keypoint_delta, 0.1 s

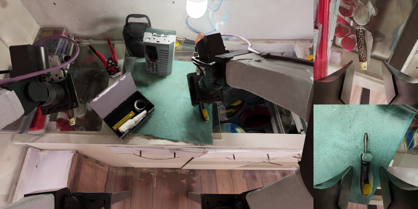R 144 541 264, -3 95 30, 99 -1 13, 46. L -299 499 236, -21 86 46, 96 8 28, 48. Camera 567, -2 90 43, 100 2 0

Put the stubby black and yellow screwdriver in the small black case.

R500500500496500499504500501 L495500511488488518482485508
